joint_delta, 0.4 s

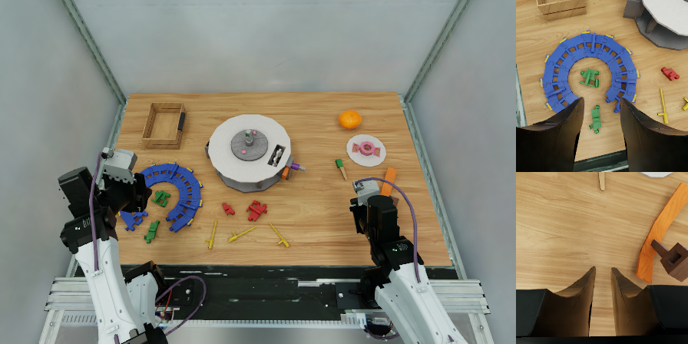R joints 11 30 18 -23 9 -9, 221 -288 81, 80 1 -59, 17 -96 22, 19. L joints 27 41 50 -48 33 25, 224 328 216, 82 -19 -54, -23 -97 -1, 43. Camera -142 -3 941, 50 2 -86, 2 -100 -2

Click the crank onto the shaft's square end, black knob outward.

R143594594298153091499 L500500500500500500501
